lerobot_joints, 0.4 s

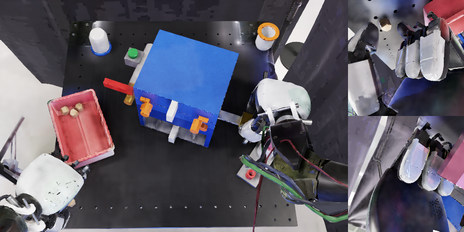R joints -33 -56 43 93 58 -118, 432 -168 55, 24 58 -78, -93 38 0, 23, tips 33 93 70, 33 45 76, 25 75 6, 39 75 -6, 52 74 -22. L joints 71 -43 26 -35 -51 101, 273 187 19, -8 -27 -96, 95 -31 0, 30, tips 23 -96 69, 22 -39 71, 23 -72 9, 39 -70 -3, 56 -67 -12. Camera 149 -8 721, 40 -1 -92, 0 -100 1
{"right_j1.pos": -33.0, "right_j2.pos": -56.5, "right_j3.pos": 42.9, "right_j4.pos": 92.6, "right_j5.pos": 58.5, "right_j6.pos": -117.9, "right_grip.pos": 24, "right_thumb_x.pos": 33.0, "right_thumb_y.pos": 93.4, "right_thumb_z.pos": 70.3, "right_index_x.pos": 33.3, "right_index_y.pos": 44.5, "right_index_z.pos": 76.3, "right_middle_x.pos": 24.6, "right_middle_y.pos": 74.7, "right_middle_z.pos": 6.2, "right_ring_x.pos": 39.4, "right_ring_y.pos": 75.0, "right_ring_z.pos": -6.0, "right_little_x.pos": 52.2, "right_little_y.pos": 74.1, "right_little_z.pos": -22.4, "left_j1.pos": 70.7, "left_j2.pos": -42.7, "left_j3.pos": 26.3, "left_j4.pos": -35.0, "left_j5.pos": -51.4, "left_j6.pos": 101.1, "left_grip.pos": 32, "left_thumb_x.pos": 22.9, "left_thumb_y.pos": -95.8, "left_thumb_z.pos": 69.0, "left_index_x.pos": 22.0, "left_index_y.pos": -39.5, "left_index_z.pos": 71.3, "left_middle_x.pos": 22.7, "left_middle_y.pos": -72.1, "left_middle_z.pos": 8.8, "left_ring_x.pos": 39.1, "left_ring_y.pos": -70.4, "left_ring_z.pos": -3.3, "left_little_x.pos": 55.8, "left_little_y.pos": -67.0, "left_little_z.pos": -12.1}

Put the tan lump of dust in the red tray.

{"right_j1.pos": -33.2, "right_j2.pos": -56.1, "right_j3.pos": 42.5, "right_j4.pos": 92.7, "right_j5.pos": 59.0, "right_j6.pos": -118.2, "right_grip.pos": 0, "right_thumb_x.pos": 32.9, "right_thumb_y.pos": 93.4, "right_thumb_z.pos": 70.2, "right_index_x.pos": 33.3, "right_index_y.pos": 44.4, "right_index_z.pos": 76.3, "right_middle_x.pos": 24.6, "right_middle_y.pos": 74.7, "right_middle_z.pos": 6.2, "right_ring_x.pos": 39.4, "right_ring_y.pos": 75.0, "right_ring_z.pos": -6.0, "right_little_x.pos": 52.2, "right_little_y.pos": 74.1, "right_little_z.pos": -22.4, "left_j1.pos": 71.0, "left_j2.pos": -44.5, "left_j3.pos": 27.0, "left_j4.pos": -35.8, "left_j5.pos": -51.7, "left_j6.pos": 102.3, "left_grip.pos": 38, "left_thumb_x.pos": 23.0, "left_thumb_y.pos": -95.2, "left_thumb_z.pos": 68.8, "left_index_x.pos": 22.0, "left_index_y.pos": -39.6, "left_index_z.pos": 71.3, "left_middle_x.pos": 22.7, "left_middle_y.pos": -72.1, "left_middle_z.pos": 8.8, "left_ring_x.pos": 39.1, "left_ring_y.pos": -70.4, "left_ring_z.pos": -3.3, "left_little_x.pos": 55.8, "left_little_y.pos": -67.0, "left_little_z.pos": -12.1}
